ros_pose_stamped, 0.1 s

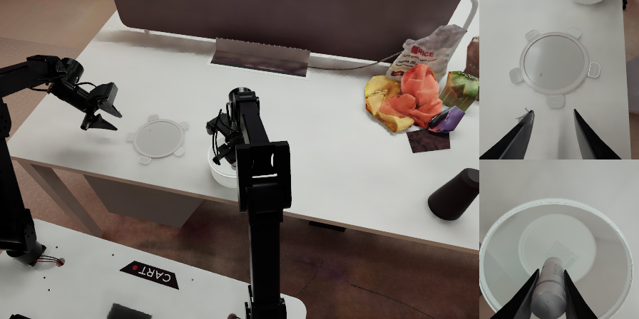R 398 -118 68, 8 17 -98, 85 -52 -2, 30. L 415 275 83, 16 -62 -77, -97 -26 1, 51. Camera -138 -290 832, 56 17 -81, 29 -96 0
right_pose: {position: {x: 0.3980, y: -0.1176, z: 0.0675}, orientation: {x: -0.869, y: -0.486, z: -0.077, w: 0.053}}
right_gripper: {position: 0.0296}
left_pose: {position: {x: 0.4146, y: 0.2746, z: 0.0830}, orientation: {x: 0.746, y: -0.572, z: 0.267, w: 0.212}}
left_gripper: {position: 0.0512}

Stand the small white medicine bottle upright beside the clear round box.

right_pose: {position: {x: 0.3963, y: -0.1272, z: 0.1254}, orientation: {x: -0.869, y: -0.486, z: -0.082, w: 0.053}}
right_gripper: {position: 0.0000}
left_pose: {position: {x: 0.4146, y: 0.2745, z: 0.0828}, orientation: {x: 0.746, y: -0.572, z: 0.267, w: 0.211}}
left_gripper: {position: 0.0522}
